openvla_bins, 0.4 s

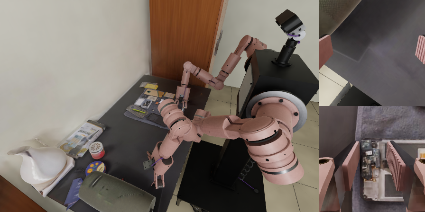R 140 50 1106, -14 95 27, -94 -21 26, 30. L -36 287 647, -29 69 67, -28 -73 63, 81. Camera 759, 0 -78 -63

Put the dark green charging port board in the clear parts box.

127 127 128 128 128 128 51 128 128 128 128 128 128 254
